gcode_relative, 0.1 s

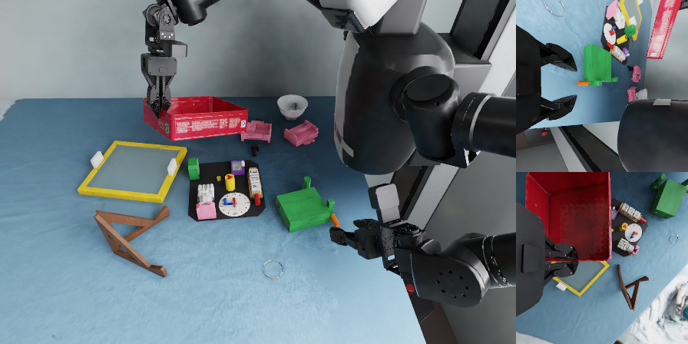R 590 -85 215, 14 29 -95, 80 53 28, 2. L 85 194 51, 23 -75 -62, -95 -30 0, 60. Camera 315 703 724, -1 -73 -68, -100 1 0

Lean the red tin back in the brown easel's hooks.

T1 G91 G1 X1.2 Y8.6 Z7.2 A2.0 B0.2 C-3.4 S0.0
T2 G91 G1 X0.0 Y0.0 Z0.0 A0.0 B0.0 C0.0 S59.6
